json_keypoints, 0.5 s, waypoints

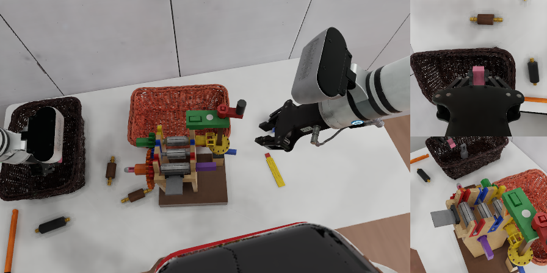R 318 -120 339, 27 46 -85, 86 -51 0, 25. L 436 338 172, 26 -3 -97, -95 16 -26, 18. Camera 112 38 792, 44 -10 -89, -21 -98 0
{"right": {"points": [285.3, -174.5, 440.8, 298.7, -108.2, 339.2, 337.1, -130.9, 339.3]}, "left": {"points": [404.4, 341.5, 287.9, 417.7, 341.4, 167.1, 453.5, 335.4, 177.0]}}

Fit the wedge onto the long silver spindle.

{"right": {"points": [285.3, -174.5, 440.8, 298.3, -108.2, 339.0, 337.5, -131.3, 339.1]}, "left": {"points": [348.0, 315.0, 307.6, 400.6, 280.0, 205.1, 417.5, 286.9, 213.3]}}
